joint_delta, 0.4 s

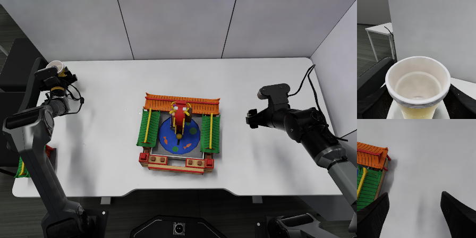R joints 14 75 -51 -4 39 4, 322 -248 203, 52 9 -85, 17 -98 1, 71. L joints 18 139 -81 -2 -39 -1, 578 517 69, 89 35 -28, 36 -93 1, 67. Camera 2 -5 852, 42 2 -91, 1 -100 -2

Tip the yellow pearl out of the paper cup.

R500500500500500500501 L501500501506479495497
